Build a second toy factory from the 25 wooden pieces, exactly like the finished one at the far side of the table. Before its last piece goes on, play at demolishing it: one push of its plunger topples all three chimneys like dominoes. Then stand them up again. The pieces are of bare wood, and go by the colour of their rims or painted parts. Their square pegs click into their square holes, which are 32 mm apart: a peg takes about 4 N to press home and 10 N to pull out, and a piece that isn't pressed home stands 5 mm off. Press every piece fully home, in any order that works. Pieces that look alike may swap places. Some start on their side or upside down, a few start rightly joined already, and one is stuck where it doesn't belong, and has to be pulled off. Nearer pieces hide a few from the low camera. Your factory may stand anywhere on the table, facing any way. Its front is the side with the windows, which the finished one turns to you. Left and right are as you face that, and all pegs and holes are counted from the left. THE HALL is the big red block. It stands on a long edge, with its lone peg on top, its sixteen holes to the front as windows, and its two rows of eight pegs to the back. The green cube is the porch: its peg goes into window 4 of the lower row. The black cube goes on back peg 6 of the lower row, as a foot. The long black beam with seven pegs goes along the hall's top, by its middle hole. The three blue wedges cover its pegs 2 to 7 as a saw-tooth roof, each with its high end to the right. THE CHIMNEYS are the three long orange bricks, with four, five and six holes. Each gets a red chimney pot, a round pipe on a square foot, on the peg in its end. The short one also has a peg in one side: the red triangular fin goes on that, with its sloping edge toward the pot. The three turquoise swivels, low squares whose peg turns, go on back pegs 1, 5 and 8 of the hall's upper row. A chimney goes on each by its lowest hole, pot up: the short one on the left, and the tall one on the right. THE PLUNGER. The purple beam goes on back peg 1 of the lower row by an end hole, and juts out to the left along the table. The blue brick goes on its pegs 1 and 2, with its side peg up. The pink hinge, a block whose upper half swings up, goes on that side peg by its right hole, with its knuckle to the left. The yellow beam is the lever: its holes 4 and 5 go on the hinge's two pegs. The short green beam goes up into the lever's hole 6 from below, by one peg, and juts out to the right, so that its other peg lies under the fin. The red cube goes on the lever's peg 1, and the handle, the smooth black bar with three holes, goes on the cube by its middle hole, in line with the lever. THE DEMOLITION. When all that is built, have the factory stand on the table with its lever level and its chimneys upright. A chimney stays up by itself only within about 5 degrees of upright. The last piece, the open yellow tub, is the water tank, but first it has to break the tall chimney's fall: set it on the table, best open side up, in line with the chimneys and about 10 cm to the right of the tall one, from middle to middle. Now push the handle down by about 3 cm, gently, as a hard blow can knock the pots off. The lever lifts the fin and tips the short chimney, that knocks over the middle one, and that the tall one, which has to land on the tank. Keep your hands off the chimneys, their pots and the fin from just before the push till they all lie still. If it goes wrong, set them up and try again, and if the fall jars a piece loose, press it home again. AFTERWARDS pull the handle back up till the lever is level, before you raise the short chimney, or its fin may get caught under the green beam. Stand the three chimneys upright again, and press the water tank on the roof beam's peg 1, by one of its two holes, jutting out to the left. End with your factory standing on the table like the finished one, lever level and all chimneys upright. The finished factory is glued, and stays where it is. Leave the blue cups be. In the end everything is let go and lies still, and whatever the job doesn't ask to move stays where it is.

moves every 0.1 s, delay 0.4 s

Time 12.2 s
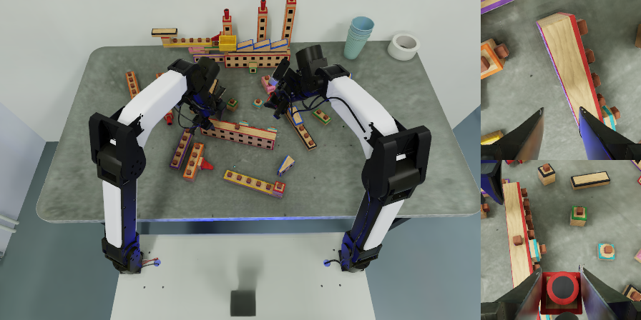C561 R518666394440573532545497589031 L479683384518597513556479580037

L489501485514516507500
L489501485515516507500
L490500484515516507500
L490499485515516508500
